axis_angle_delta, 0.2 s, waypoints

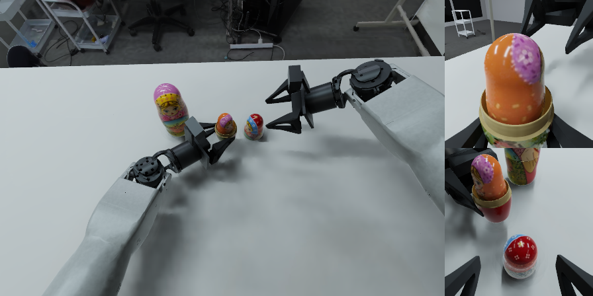R 571 -118 104, 7 84 -53, 100 -9 0, 70. L 540 -4 64, 56 -82 -13, -82 -56 -2, 49. Camera 254 -10 559, 44 3 -90, -1 -100 -3

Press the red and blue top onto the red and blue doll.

right position: 0.3 -0.7 -0.1; rotation: 0.20 -0.47 -0.86 0.7; gripper: 7.1
left position: 0.2 0.1 0.1; rotation: 0.01 0.78 0.62 0.3; gripper: 0.6
